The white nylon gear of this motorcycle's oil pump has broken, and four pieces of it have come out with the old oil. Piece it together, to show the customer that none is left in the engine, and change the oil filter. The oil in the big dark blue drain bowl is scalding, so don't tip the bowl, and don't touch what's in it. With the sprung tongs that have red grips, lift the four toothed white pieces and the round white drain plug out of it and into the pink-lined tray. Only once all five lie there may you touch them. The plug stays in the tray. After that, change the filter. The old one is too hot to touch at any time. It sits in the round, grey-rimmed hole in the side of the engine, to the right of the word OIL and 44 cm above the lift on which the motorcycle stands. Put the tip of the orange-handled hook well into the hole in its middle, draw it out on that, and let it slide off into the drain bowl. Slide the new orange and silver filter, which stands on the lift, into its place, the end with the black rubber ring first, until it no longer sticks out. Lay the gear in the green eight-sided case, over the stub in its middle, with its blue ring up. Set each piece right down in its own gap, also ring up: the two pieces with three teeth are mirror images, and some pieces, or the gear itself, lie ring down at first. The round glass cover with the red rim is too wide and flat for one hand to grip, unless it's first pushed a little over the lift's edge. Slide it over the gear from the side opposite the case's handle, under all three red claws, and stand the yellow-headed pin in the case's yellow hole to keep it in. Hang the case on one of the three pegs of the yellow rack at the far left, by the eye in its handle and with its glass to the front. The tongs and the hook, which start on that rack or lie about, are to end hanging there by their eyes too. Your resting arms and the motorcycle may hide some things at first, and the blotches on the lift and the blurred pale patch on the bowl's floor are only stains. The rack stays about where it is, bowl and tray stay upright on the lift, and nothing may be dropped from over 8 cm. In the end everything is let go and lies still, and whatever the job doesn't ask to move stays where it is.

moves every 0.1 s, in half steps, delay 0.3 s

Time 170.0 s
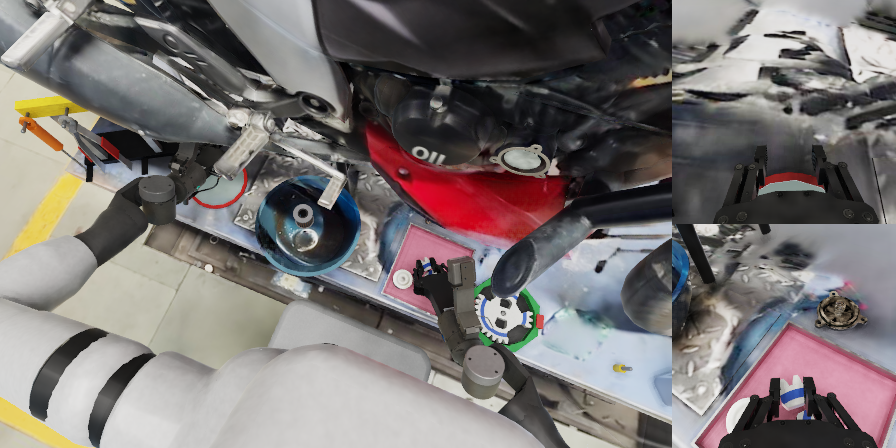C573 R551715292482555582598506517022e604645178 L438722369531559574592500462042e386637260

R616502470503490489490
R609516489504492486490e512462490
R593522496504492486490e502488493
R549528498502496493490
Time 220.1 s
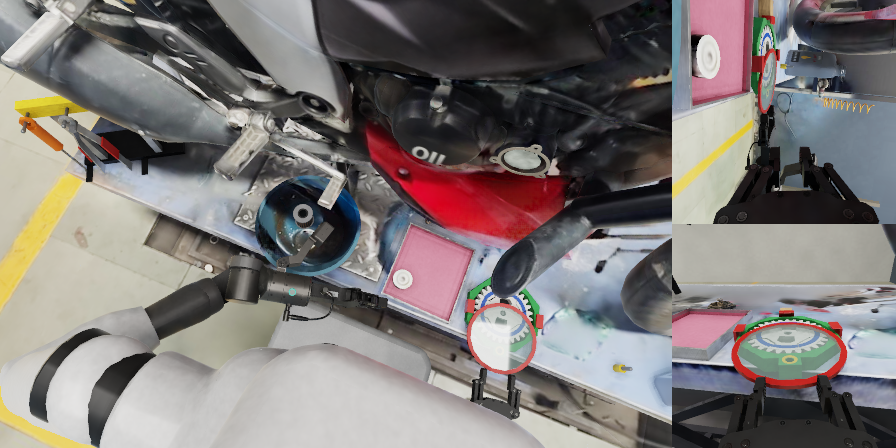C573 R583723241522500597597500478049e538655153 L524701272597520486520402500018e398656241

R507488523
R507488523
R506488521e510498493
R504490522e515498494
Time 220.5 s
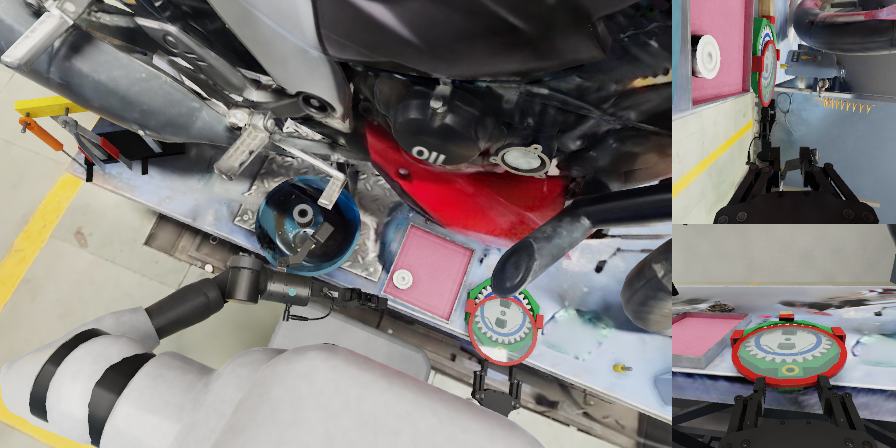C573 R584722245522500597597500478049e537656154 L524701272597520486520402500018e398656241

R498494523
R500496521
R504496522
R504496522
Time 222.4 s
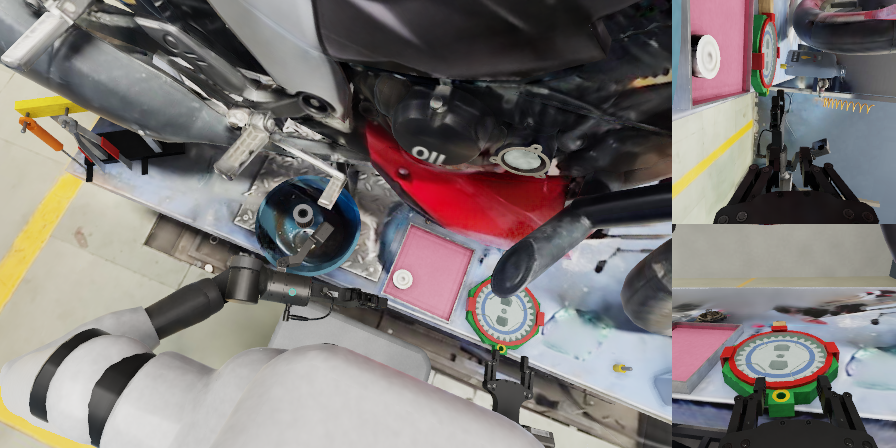C573 R594717248523506597597501477049e544652148 L524701272597520486520402500018e398656241

R625490472480498502493
R623492472478498504491
R625494470478498502494
R611494474480498502493
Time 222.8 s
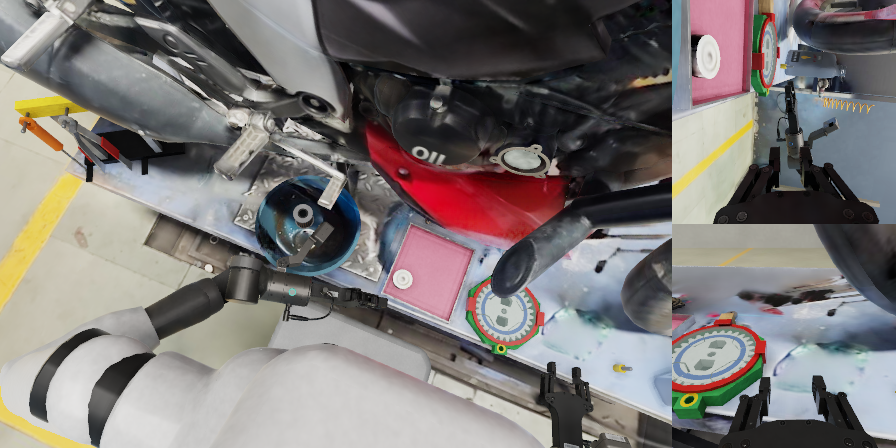C573 R616715243521519596598500479038e558647144 L524701272597520486520402500018e398656241

R598494478484498503500
R567494487490498501500
R545496491494500500500
R520500496
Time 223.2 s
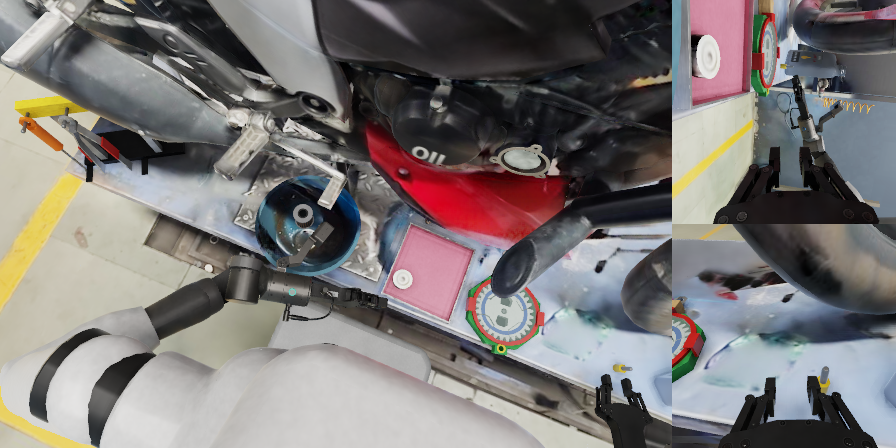C573 R640714237518535592598501480028e573643144 L524701272597520486520402500018e398656241

R510498499
hold
hold
hold
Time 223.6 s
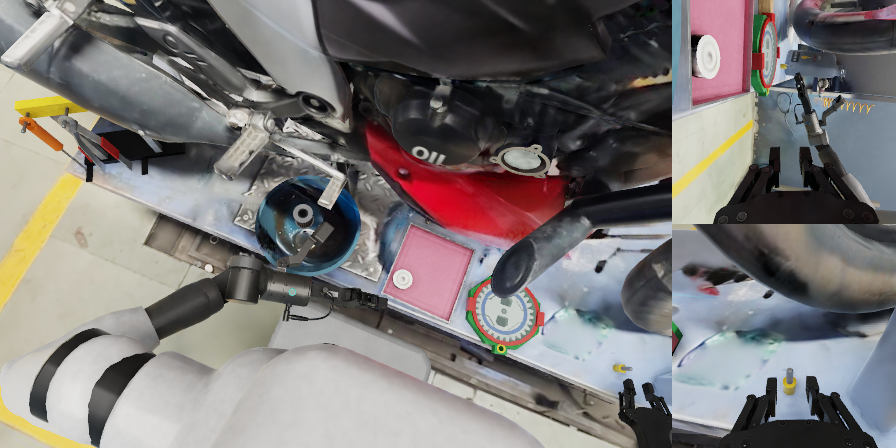C573 R646714236518537591598500480028e578642145 L524701272597520486520402500018e398656241

R503508510
R504520520
R503528532
R504530536
R503522532
R503514526
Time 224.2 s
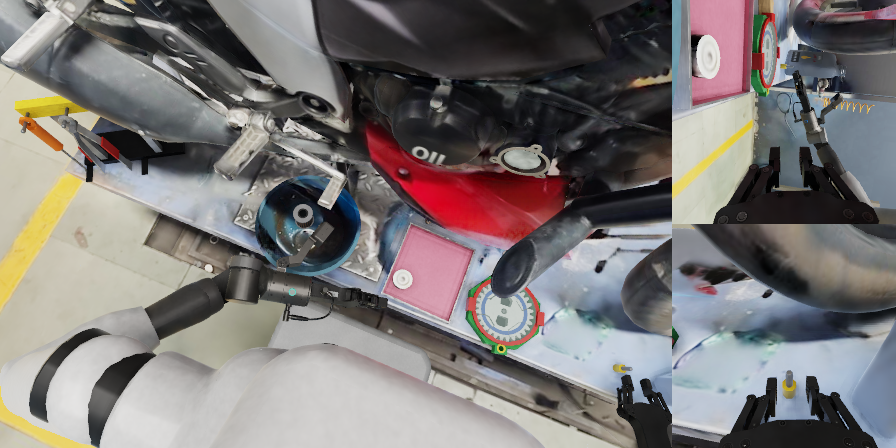C573 R647717239518538591598500480028e579645148 L524701272597520486520402500018e398656241

R502506514500500500472
R502504506498500501472
R500504500498500501484
R500504500500500500493
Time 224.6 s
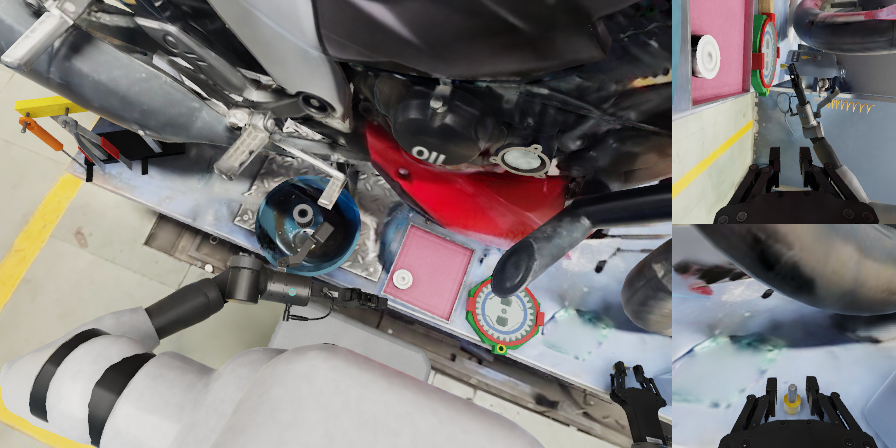C573 R647720244518537591598500480016e580648151 L524701272597520486520402500018e398656241

R498504499500500500493
R498504499500500500493
R498490499
R498478499
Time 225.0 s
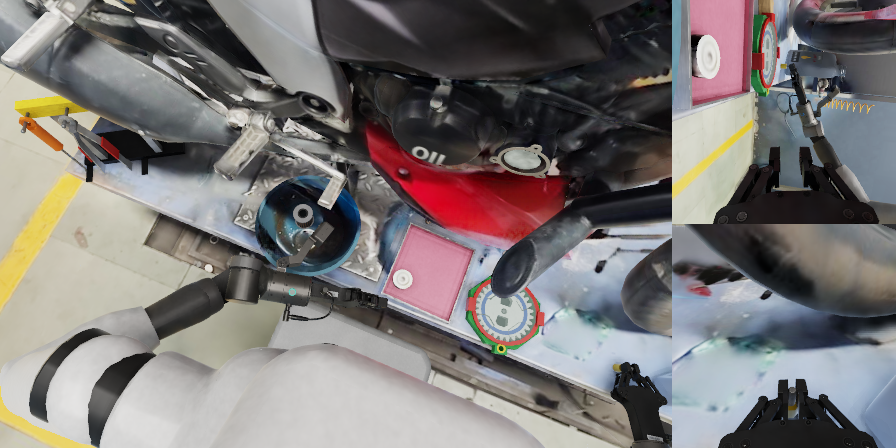C573 R648720245518537591598500480008e581648151 L524701272597520486520402500018e398656241

R500474500
R500478500
R498488501
R500496500
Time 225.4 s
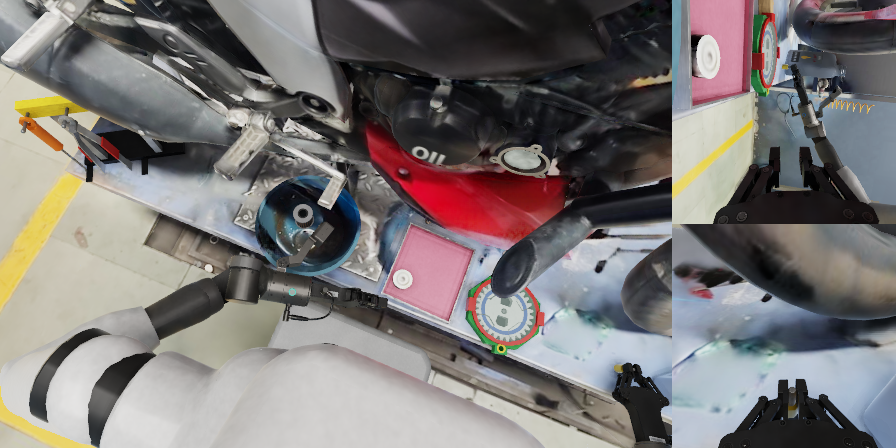C573 R647717244518537591598500480008e580646150 L524701272597520486520402500018e398656241

R500498500
hold
R490496501502500508493 L504498499504500499500
R478494504504500515493 L510498497509498495500
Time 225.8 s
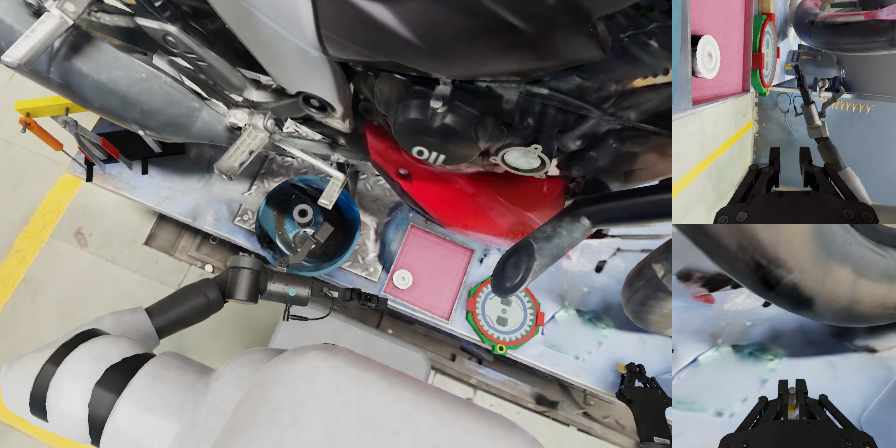C573 R647715244518537591598500480008e580645149 L524701272597520486520402500018e398656241

R457488509511502530493 L519494492516498489500
R439482512516502541493 L524494489521498486500
R427478513518502549493 L528494490525496484500
R425476514519502551493 L531492491528494481500
R421476515520502553493 L534490488531494478505
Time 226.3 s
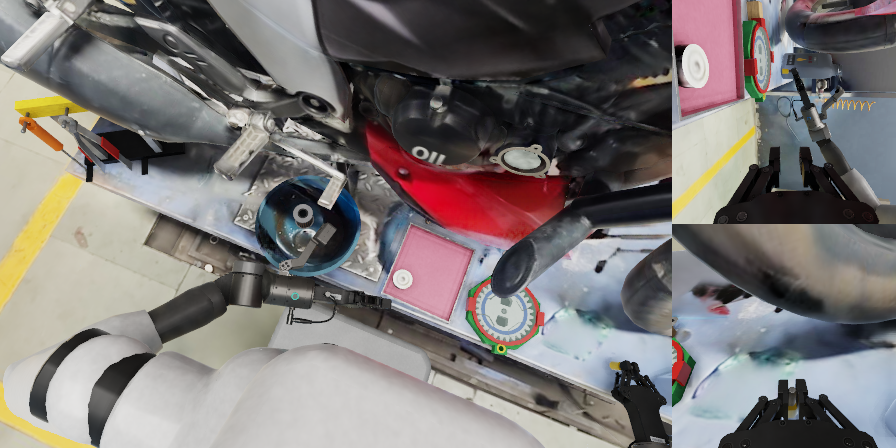C573 R640713246512534593596522480008e577645148 L527700271598515489513402488018e400657240

R422476517520502555493 L535492485534496480505
R420478517522500554493 L537490485534496480505
R419478515521500552493 L538490487533494478500
R421478515520502555493 L538490487535494477500
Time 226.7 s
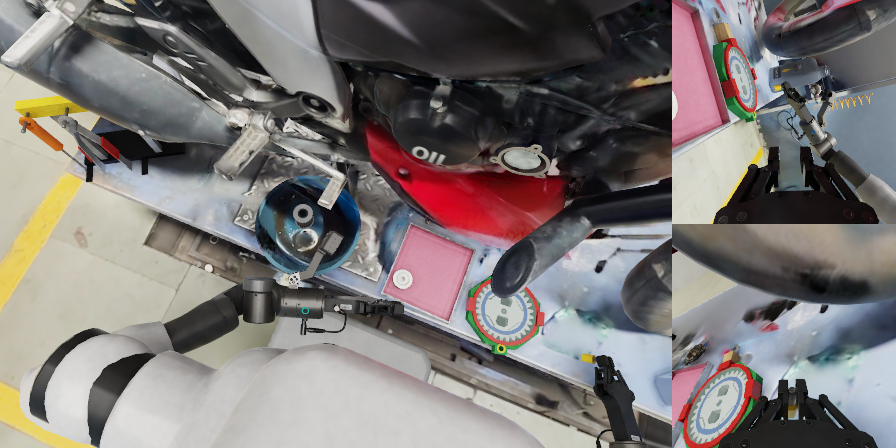C573 R627708249504524597582554483008e572646146 L533699269600504495502405469021e404660238

R419476515520502555493 L538492487535494477500
R419478515520502555493 L538492489533494478500
R419478515520502555493 L538492489534496480500
R419476515520502555493e441512505 L538492489536496479505
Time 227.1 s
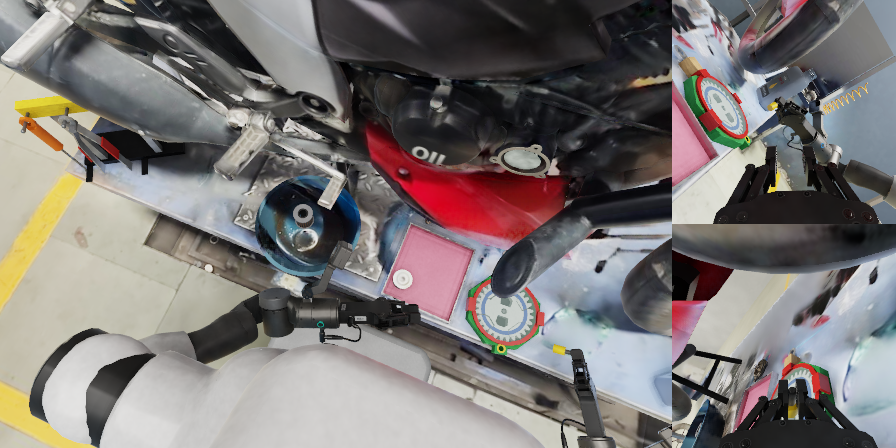C573 R610703252499508600551586494008e563648145 L541696266599486498488419442024e413665236

R420476517522502554493e440512507 L538492489535494477505
R423474516522502554493 L538492487534494480505
R422476517520502555493 L538492489534494480500
R421476515520502555493 L535492490530496481500
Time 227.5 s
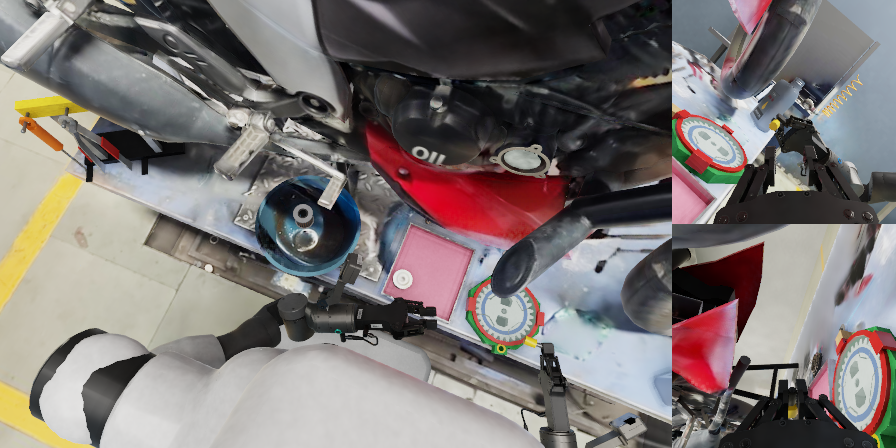C573 R594698256501492600514599507008e553650146 L548693264596471496479440423028e423670236

R419476515520502555493 L533496490527496484500
R431480514518502547493 L526496495521496488500
R441484513516500539493 L522496496518498489500
R462490507509500524493 L513498496512498492500
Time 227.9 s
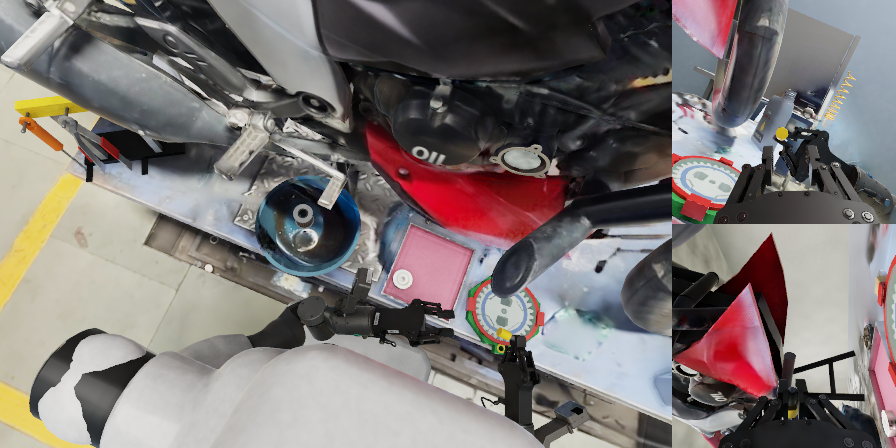C573 R580693259508479597476594522008e543651147 L555691261591460492476462411030e434673238

R476494505504500515493e505494494 L510500497507500496500e508502527
R488496501502500508493e514496492 L504500499e497500524
R490498501
hold
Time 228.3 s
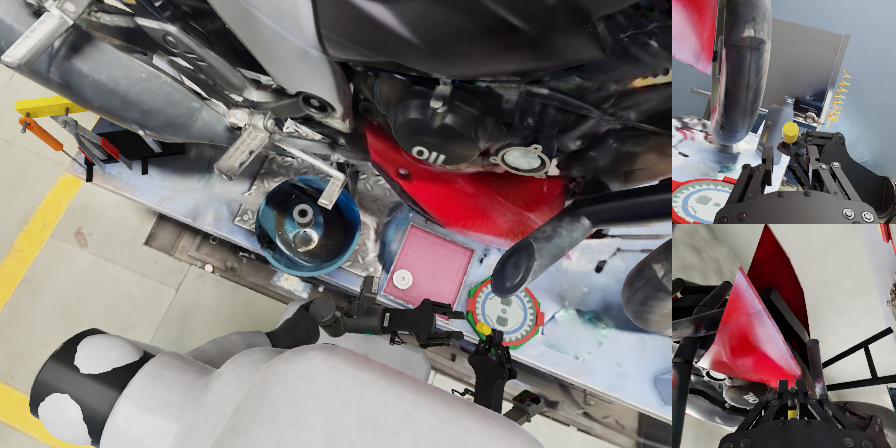C573 R572690260514474595458586530008e538651148 L558690261589455490475471408030e440674240

hold
hold
L510494497
L522484496
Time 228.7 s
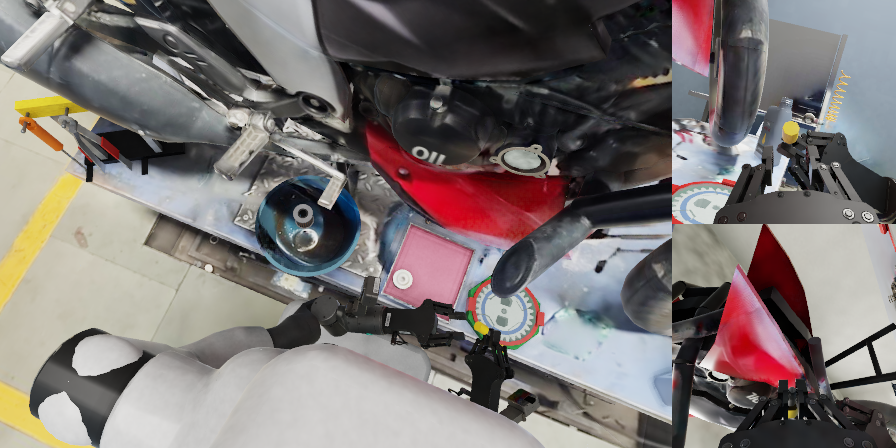C573 R571690260514474596457585529008e539650147 L558690261589455489474472408030e440674242

L529472494500500500500
L533468492
L527476494
L524482495e506500515
L514490498502500499469e500500515
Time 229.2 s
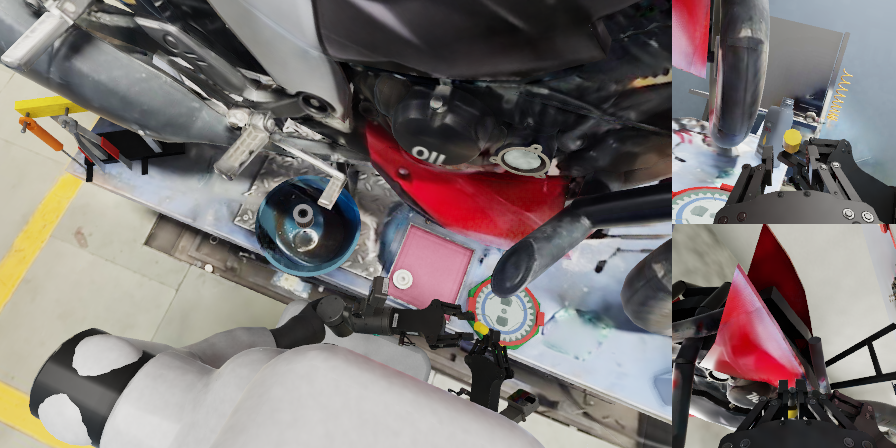C573 R571690260514474596457585529008e539650147 L563687260589456489475472407030e441674242

L503496495502500499469
L499498498500500500481
L500498500500500500484
L500498500500500500484
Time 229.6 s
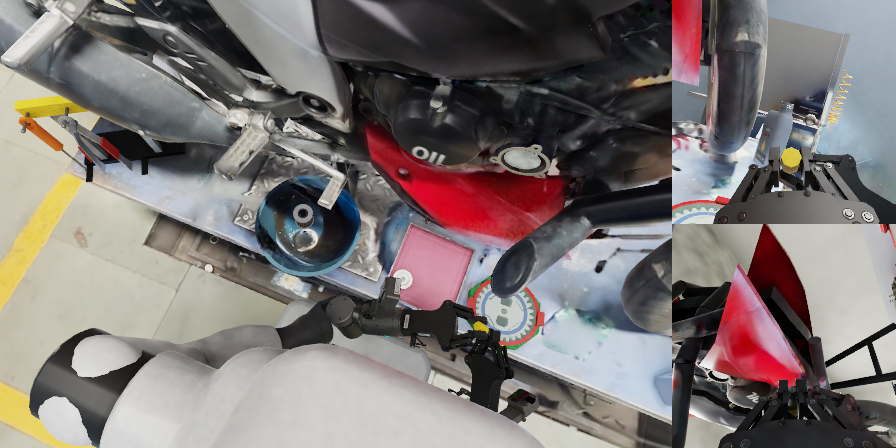C573 R571690260514474596457585529007e539650147 L566685259589456489475472407017e442674243

L500498500500500500484
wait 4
R500502500499500498514
R500502500499500498514
R501502502500500500512
hold
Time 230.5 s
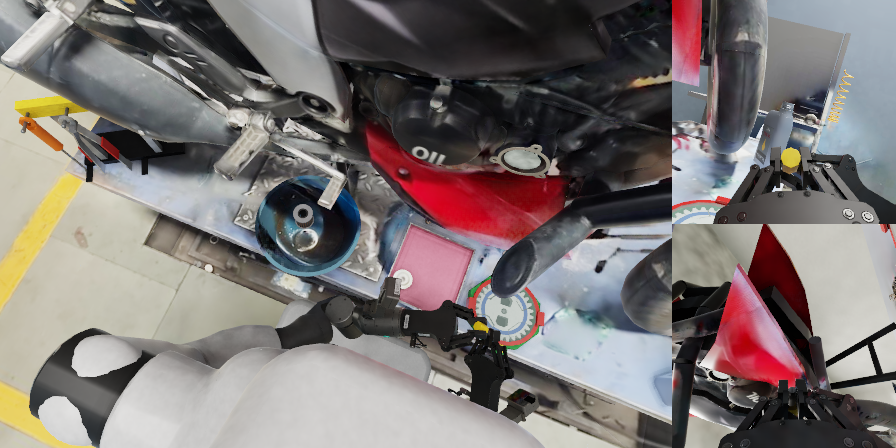C573 R571690260514474596457585530009e539650147 L566685259589456489475472407017e442674243

hold
hold
hold
R497504482
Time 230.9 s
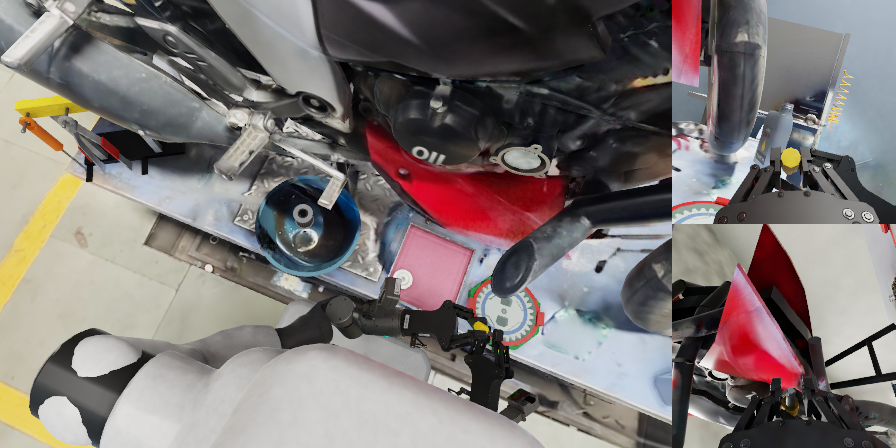C573 R571690260514474596457585530020e539650147 L566685259589456489475472407017e442674243

R494508466
R493514460
R494514466
R496508480
R498504492e510494493
Re509496495
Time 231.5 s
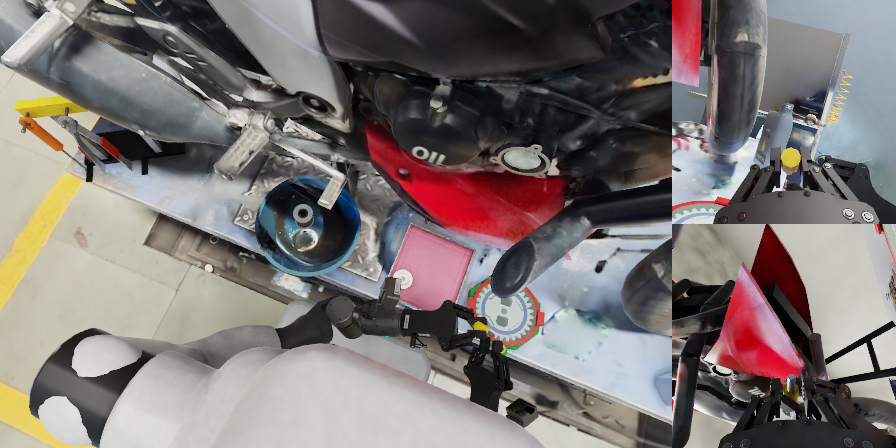C573 R570692254514473595457585530020e540649145 L566685259589456489475472407017e442674243

hold
hold
hold
R507510490496502495500 L505508496504502507490
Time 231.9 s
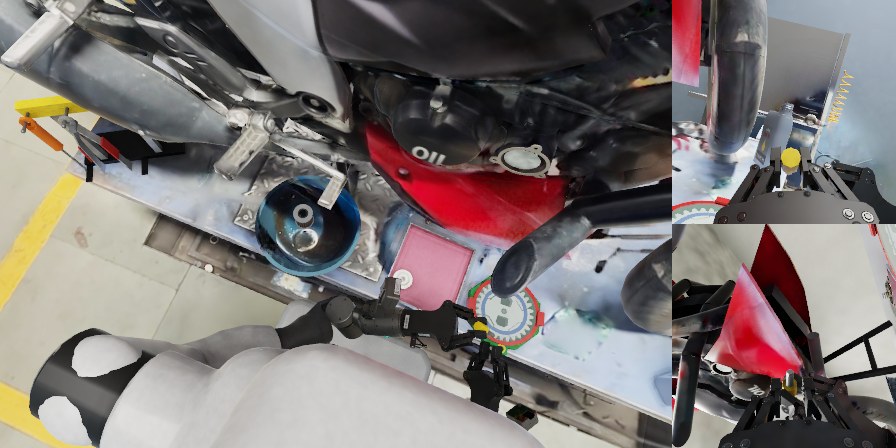C573 R570692253514474595457585530020e541648145 L566685259589456489475472407017e442674243

R518518482493502492500 L513514494510504512490
R536536467485504486507 L524522491517510524490
R550548456481506478507 L534530488525512534490
R563560444478508473510 L536534487530514539490
R570566440476508469507 L541536484531516541490
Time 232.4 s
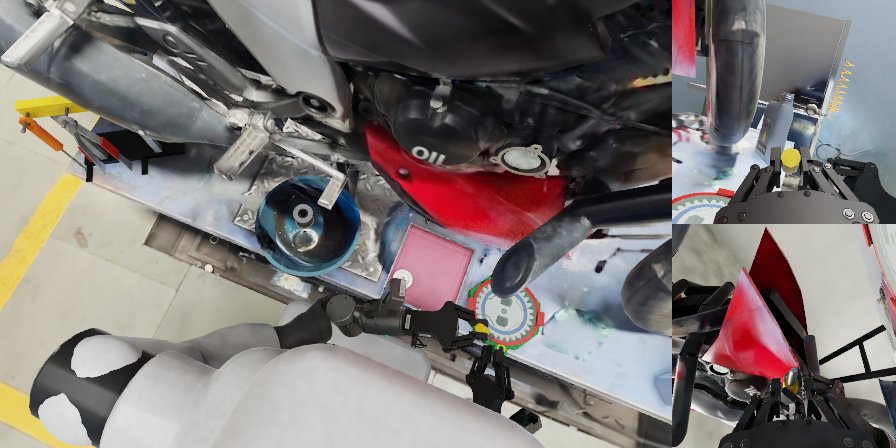C573 R573695250514477596462589526023e543648144 L569689258593467484475475407017e441674246

R572568439476508469510 L544536487531518543490
R572566441476508469507 L544534485531518543490
R563556450480508475508 L544534487531518543490
R552546458483506478505 L546534485531518543490
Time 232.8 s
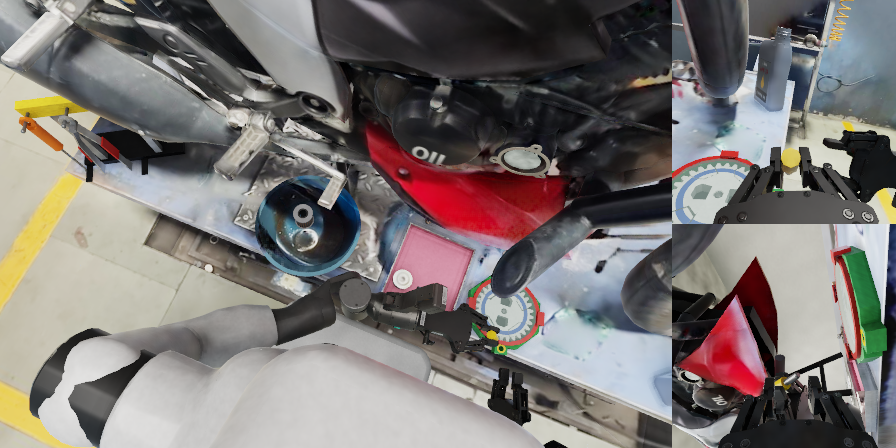C573 R586708239515490598483598513035e547647143 L577699255595502470470486406017e441673254

R534530473489504484500 L544530487530516539490
R524518483493504492500e500506506 L542528486529516535490
R511508495 L526530490518510520490
R506502498 L513530496508504506490
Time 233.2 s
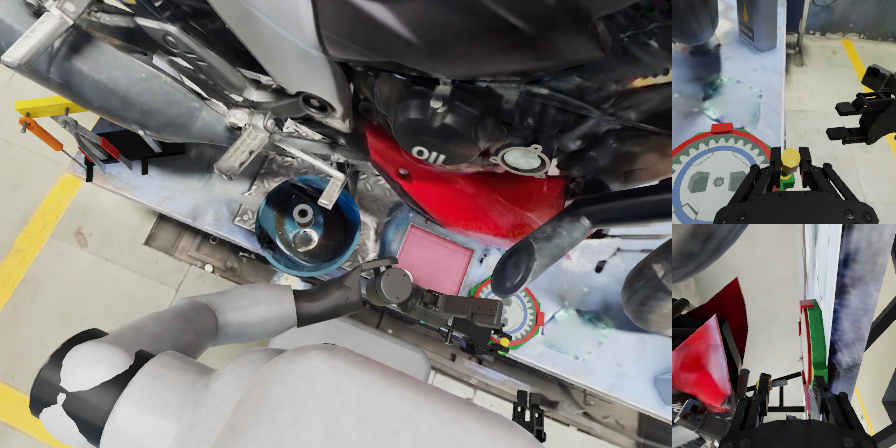C573 R596718230519499598498600501042e551649144 L585708252584539463462495408017e449672263

L500528500e508494512
L500510500e504494513
hold
hold
